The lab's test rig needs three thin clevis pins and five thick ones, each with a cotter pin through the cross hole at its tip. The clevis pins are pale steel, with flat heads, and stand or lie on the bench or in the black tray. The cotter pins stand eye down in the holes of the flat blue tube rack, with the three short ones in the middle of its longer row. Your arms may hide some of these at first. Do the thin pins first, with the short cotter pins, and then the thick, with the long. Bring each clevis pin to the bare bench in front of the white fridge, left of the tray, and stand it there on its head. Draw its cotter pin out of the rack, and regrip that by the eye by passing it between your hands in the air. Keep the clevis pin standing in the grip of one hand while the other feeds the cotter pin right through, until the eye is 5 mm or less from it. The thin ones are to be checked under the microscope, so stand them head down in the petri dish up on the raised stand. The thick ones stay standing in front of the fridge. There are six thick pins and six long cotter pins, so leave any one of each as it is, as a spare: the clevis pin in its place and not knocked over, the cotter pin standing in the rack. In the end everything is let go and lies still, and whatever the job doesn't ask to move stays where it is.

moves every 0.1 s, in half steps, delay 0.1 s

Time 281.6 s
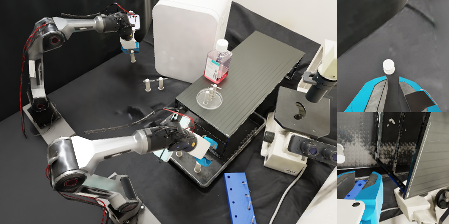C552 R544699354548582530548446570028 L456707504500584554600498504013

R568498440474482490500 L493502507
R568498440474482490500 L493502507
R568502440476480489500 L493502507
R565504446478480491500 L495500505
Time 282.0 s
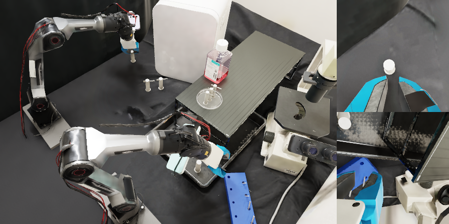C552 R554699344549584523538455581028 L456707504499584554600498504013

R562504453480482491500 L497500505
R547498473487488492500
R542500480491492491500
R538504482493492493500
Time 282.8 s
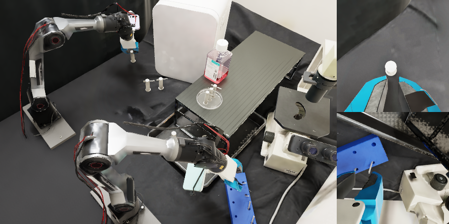C552 R564703335550585519526465590028 L455708505499584554600499505013

R525504494
R523506495
R521510495497500496500
R518510495
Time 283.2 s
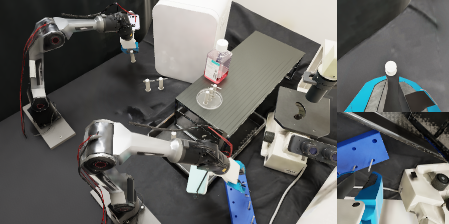C552 R566704334551584519524465591028 L455708505499584554600499505013

R512508498
R508506499
R506504497
R504504499
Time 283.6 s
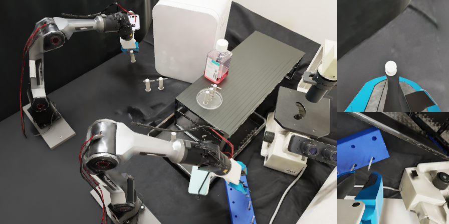C552 R567705334552584518524465591028 L455708505499584554600499505013

R504504499
R504504499
hold
hold
hold
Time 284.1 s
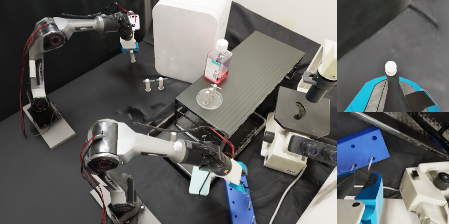C552 R568705334552584518524466591028 L455708505499584554600499505013

hold
R501508504496500501486 L500500500500500500525
R503516508490500499486 L500500500500500500525
R510530511486500500493 L499510506500500500513
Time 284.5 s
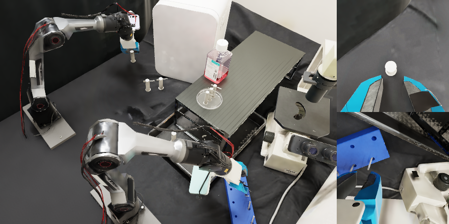C552 R568706335552584516524468592016 L455708505499584554600499505037

R514538512484500500500 L500520512
R513530508488500500500 L497518510
R513522504494500499500 L502524514
R512516500 L504528514
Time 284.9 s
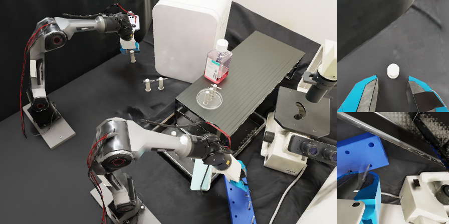C552 R570712337551585510524474594015 L454709507498584554600499506039

R512516500 L504530514
R510514501 L502528512
R506510499 L503520508
R504504497 L503518508
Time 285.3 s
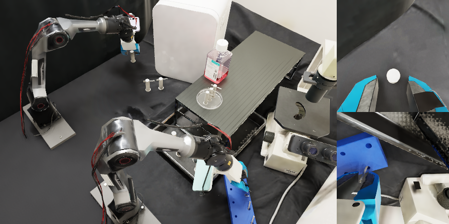C552 R571714337552585510523475594015 L454713509497584554600499506039

L505518507
L503520508
L503522508
L503518506
